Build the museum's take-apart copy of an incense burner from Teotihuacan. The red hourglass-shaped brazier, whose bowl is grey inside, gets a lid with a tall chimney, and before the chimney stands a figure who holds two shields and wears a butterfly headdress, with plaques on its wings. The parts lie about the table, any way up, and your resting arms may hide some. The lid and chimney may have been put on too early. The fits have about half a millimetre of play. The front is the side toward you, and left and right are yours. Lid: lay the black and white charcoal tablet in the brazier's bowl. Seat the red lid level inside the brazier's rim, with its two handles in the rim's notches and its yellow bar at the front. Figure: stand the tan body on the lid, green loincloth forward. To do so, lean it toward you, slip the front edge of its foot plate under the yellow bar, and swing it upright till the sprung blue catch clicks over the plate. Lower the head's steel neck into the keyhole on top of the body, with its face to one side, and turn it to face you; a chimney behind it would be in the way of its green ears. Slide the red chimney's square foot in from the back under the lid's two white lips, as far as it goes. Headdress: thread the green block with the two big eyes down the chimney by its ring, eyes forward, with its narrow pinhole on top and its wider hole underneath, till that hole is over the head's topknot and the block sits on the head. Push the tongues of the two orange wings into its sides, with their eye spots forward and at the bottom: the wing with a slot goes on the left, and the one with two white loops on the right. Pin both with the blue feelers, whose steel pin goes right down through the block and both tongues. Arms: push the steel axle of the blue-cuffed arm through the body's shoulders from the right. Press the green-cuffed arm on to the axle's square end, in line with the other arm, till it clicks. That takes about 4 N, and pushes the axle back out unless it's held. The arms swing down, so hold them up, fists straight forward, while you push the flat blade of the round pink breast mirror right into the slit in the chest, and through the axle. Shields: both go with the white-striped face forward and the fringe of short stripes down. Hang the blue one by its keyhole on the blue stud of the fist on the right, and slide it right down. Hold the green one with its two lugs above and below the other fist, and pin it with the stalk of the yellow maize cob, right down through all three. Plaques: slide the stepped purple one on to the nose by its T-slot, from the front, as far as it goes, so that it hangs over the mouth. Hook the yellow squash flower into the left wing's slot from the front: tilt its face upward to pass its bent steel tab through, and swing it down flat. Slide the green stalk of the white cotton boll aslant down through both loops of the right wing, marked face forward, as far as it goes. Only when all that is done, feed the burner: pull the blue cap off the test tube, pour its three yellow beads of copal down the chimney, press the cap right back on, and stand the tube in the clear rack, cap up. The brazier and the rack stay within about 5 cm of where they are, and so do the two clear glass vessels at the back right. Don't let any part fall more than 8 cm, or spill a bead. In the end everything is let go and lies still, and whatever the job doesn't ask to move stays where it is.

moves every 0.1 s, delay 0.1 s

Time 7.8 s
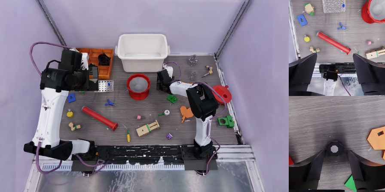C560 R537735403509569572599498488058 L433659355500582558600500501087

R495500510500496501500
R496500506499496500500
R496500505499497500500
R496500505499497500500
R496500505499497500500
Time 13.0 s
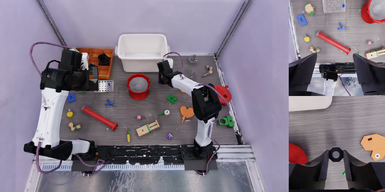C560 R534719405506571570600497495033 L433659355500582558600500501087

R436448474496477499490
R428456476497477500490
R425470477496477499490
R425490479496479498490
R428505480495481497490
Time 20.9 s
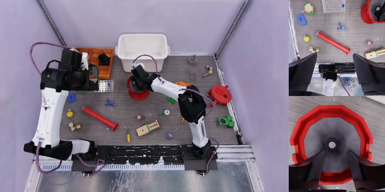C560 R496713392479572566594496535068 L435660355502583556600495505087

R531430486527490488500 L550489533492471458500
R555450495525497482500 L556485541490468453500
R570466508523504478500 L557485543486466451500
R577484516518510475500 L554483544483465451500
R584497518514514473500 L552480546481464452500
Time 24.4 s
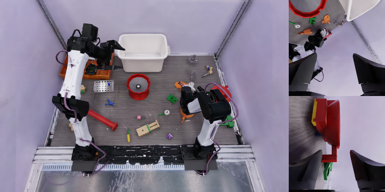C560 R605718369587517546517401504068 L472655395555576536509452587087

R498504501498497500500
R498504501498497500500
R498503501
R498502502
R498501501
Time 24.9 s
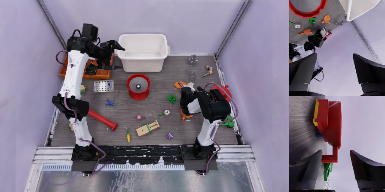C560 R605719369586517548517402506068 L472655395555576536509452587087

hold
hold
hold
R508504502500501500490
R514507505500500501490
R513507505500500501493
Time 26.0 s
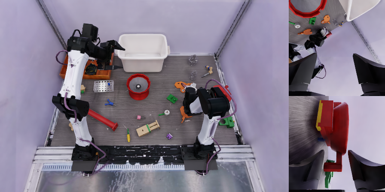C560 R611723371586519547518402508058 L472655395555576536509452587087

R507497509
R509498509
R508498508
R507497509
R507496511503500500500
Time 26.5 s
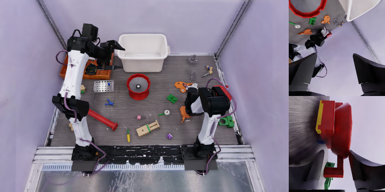C560 R614724372586520547518402509058 L472655395555576536509452587087

R506495510504500500500
R504494510504500500500
R502493510505500500500
R501493510504500500500
R501493509504500500500
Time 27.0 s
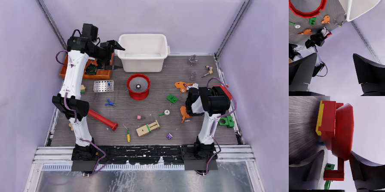C560 R615724372586520547517402510058 L472654395555576536509452587087

R501494509504500500500
R501494508504500501500
R502496505
R501498502
hold
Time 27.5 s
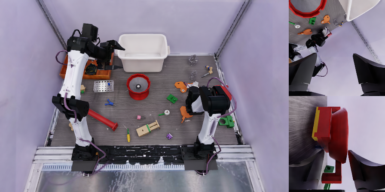C560 R615723374586518548517402507058 L472654395555575536509452587087

hold
hold
R500499500500500500462
R500499500500500500462
R500499500500500500473
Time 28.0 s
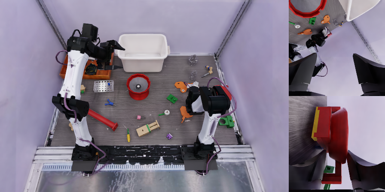C560 R615722375586518548517402505036 L472654395555575536509452587087

R499502499499500500486
R499502499499500500485
R499502499499500500485
R499502499
R499502499
R499495498
R500487498
R500476498
R500466498
R500462499
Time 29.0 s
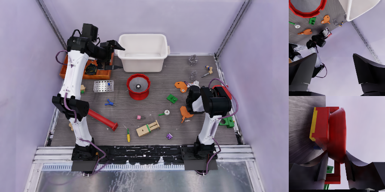C560 R615721374585521548519402509036 L472654395555575536509452587087

R501459499503501498490
R502463500506503498490
R503466502509504497490
R503469503511505497490
R504470503512505496490
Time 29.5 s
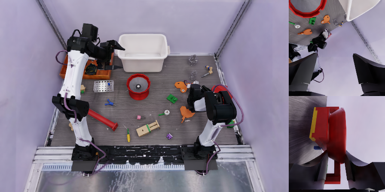C560 R615718373583527549521404518036 L472654395555575536509452587087

R503470504512505496490
R503470504512505496490
R503470504512505496490
R504470503512505496490
R504472503512505497490
R503476503511505497490
R503483501509505498490
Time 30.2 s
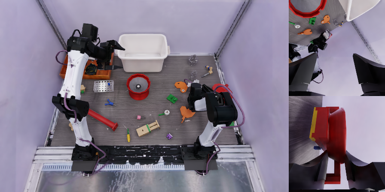C560 R615713374584523550519403514036 L472654395555575536509452587087

R502490500507504498490
R501496499504502499490
hold
R499502501
R499504501
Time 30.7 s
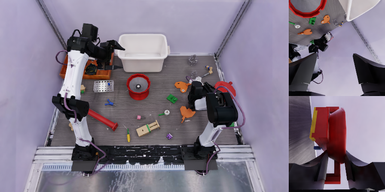C560 R616709374587517547517402505036 L472654395555575536509452587087

R499505501
R499505501
R499505501
R499505501
R499505501
R499505501
R489503508506496504490 L503507505500498503500
R480502514514494508490 L507514510499495505500
R460495525524490513490 L516527510497495508500
R443488536532486517490 L526537506495497509500
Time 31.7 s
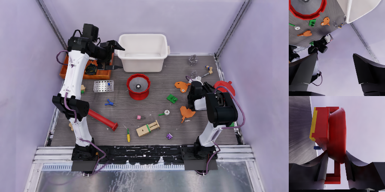C560 R613710375585517550520402500036 L473657396551578537508452588087

R428480542537483521490 L527537501494499508500
R421471544541482524490 L522532499494500506500
R419465539541482528490 L511519502497500504500
R418462533541482530490 L505512505
R417459526539482533490 L502509505
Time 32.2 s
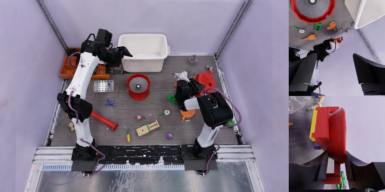C560 R588707387569513571541412476036 L481665394546583532512458590087

R415457523538482535490 L502509505
R413455517535482537490 L503509504
R412452512534481539490 L503509504
R412449505532481541490 L503508504
R413447500530481543490 L503508503
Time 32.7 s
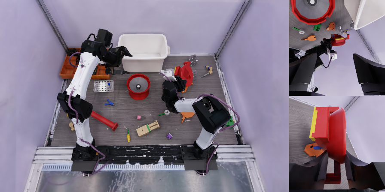C560 R557699392548506588572441464036 L481666395545583533512458590087

R414444494528480545490 L502506503
R414441489527480547490 L501501501
R414438483525478549490 L500497500
R413435480523477551490 L500496500
R414436482521476550490 L500496500
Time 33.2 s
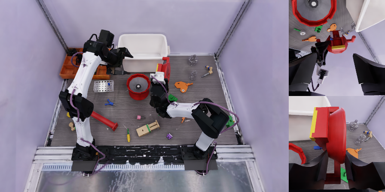C560 R527690387526499597595481474036 L481669395545584531513460591087

R415437486519475548490 L500496500
R431446493515479540490 L500496500
R444458499512482532490 L500497499
R459471503509486523490
R467481504507488516490
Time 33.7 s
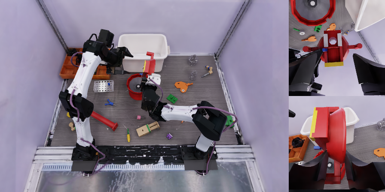C560 R507678382513492599597520489036 L481668396545584532513459590087

R471485503506488512490
R472482502506488512490
R473478501506488513490
R473477501506488513490
R474479501506488512490
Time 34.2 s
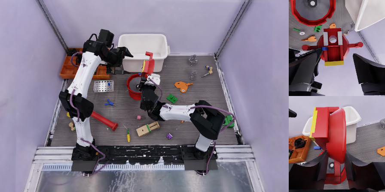C560 R505678383513492599597523489036 L481668396545584532513459590087

R477484500505489509490
R481491499504490505490
R487498499502492501490
R491501500501494498490
R495501500500496498490
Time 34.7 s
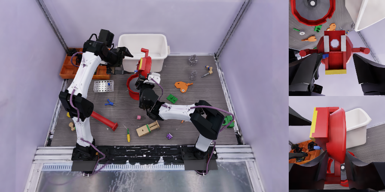C560 R500674383506488599595532498036 L481668396545584532513459590087

hold
hold
R503501500
R504502500
R504502501
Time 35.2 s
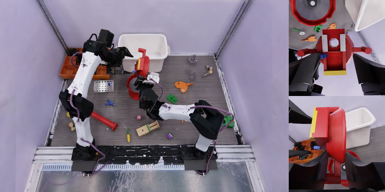C560 R499674383503488599595532502036 L481668396545584532513459590087

R504502500
R504502500
R504501501
R503500500
R503500500
R503499500
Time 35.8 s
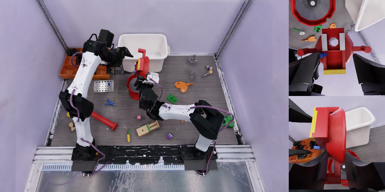C560 R499675383502488599595531501036 L481668395545584531513459590087

R503499500
R503499500
R502499499
R502499499 L502506502499499500500
R502499499 L505513503
R502499500 L508521506498498500500
R502499500 L510523509498498499500
R502499500 L509517512
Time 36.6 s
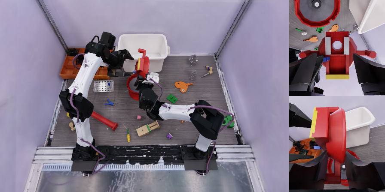C560 R499675383503488599595531501036 L483674394544585527512464592087

L508513513
L508511513
L508511512
L507510511
L506511510
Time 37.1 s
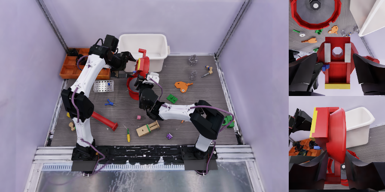C560 R499675383503488599595531501036 L485677396545585529511463592087

L505513510
L505514510
L505513510
L504512509
L503511509
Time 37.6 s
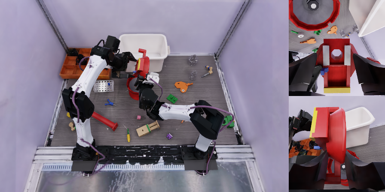C560 R499675383503488599595531501036 L487678397545584529511462592087

L502511508
L502510508
L502510508
L502511507
L502511507
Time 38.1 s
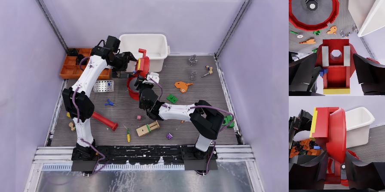C560 R499675383503488599595531501036 L487678398545584530511461592087

L502510506
L501509504
L501504501
L500499500
L500497499
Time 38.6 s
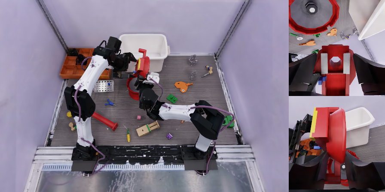C560 R499675383503488599595531501036 L487682399545585529511463592087

L500497499
L500497499
L499497499
L499497499
L499497499
L499497499
L499497499
L500498499
L499498499500500500462
L500497499500500500462
L500498499500500500473
L500498499500500500485
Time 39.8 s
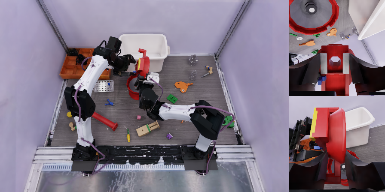C560 R499675383503488599595531501036 L487682399545585529511463592064

L500498499500500500485
L500498499500500500485
L500498499
L500498499
R500500500500500500514 L500498499
R500500500500500500513 L500498499
R499501500500500500512 L500497499
R500500500500500500500 L500500500500500500490
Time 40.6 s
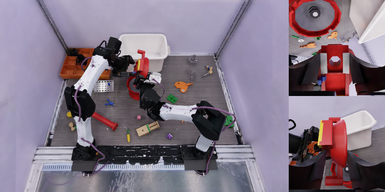C560 R499668382504483598592539503049 L485684399540587529509465593064

R500500500500500500500 L500500500500500500490
hold
R499503500
R498507501 L502499500
R496511502498499496500 L503499499502503499490
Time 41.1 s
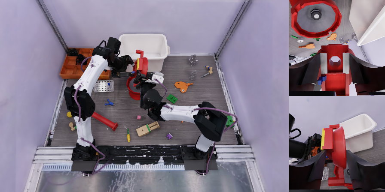C560 R500665381505480598590543504049 L484684399538588529506467594065

R495515503497499495500 L504498499502504499490
R494525505494499490500 L506497499501504498490
R489543508489500483500 L509490504503501495490
R488550509488500480500 L509485509505499493490
R489550509488501480500 L507482510505498492490
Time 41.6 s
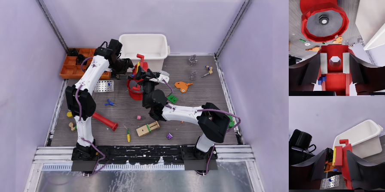C560 R501656380507473596584554509049 L483688396534591524513470595065

R491545508489501481500 L507483510505498493490
R494535505490501484500 L506484507504498493490
R498523502492501487500 L504486505503499494490
R499517501494500490500 L503488503502499496490
R500514500495501492500 L502490501502500497490
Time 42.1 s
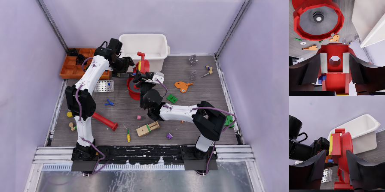C560 R499665382504479598589545506049 L485687399537589527510467594064

R501510500496501494500 L501491499
R501509500497501495500 L501491499
R501506500498501496500 L501492499
R502502499 L501492498
R502500499 L500493499
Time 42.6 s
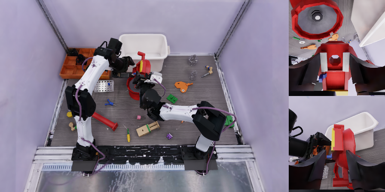C560 R499668382503482598592540504049 L485686399538588527509467594064

R502500499 L500493499
R502499499 L500493499
R506498490500502501500 L500493499
R510496481500504502500 L500493499
R509498469500503508500 L500494499
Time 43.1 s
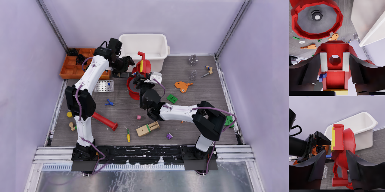C560 R500668381505483598592539502049 L485686399539588527509467594064

R505498460500501515500 L500496498
R499509458499498530538 L498499499
R497519461497496544538 L497504501
R498533467496496554527 L497507502
R498540470495496559500 L498508502498499502490
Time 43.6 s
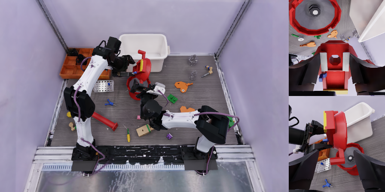C560 R500675369506488599584554501086 L485682398541586529509464593064

R494543477495496561500 L486510501503505511490
R489547483496496560500 L474512500508512520490
R486557497496499549500 L456508500514519531490
R484566507496501538500 L441505500518523539490
R488555509497502526500 L435501505520523545490
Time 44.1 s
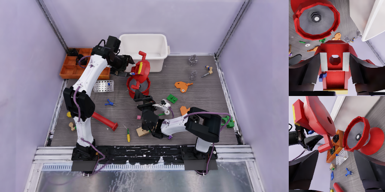C560 R495698363508500600540592497086 L480682398533588534531456585064

R493539509498502518500 L435497509520522548490
R496512506500501515500 L454500516520521551490
R497497505502501514500 L472506522519520552490
R496492504502501512500 L497521525517520554490
R496493503502500510500 L519536528514520555490
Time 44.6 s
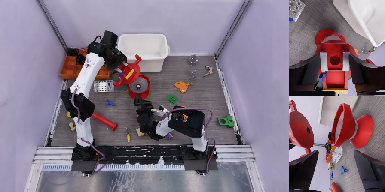C560 R494710364509504600532595493086 L469677402504584554572460556064

R496494503502500508500 L536549527512518551490
R496494502502500507500 L540556526511515548490
R496495502501500506500 L526551519508508538490
R497497501501500504500 L510539515507503530490
R498498501 L490522516508497523490
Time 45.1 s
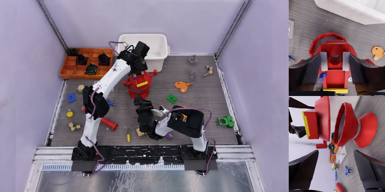C560 R493708365509503600525597495086 L494693402496579561596486526064

L476510518509493520490
L470507519509491519490
L470509516507490519490
L470511513506491518490
L471511513506491518490
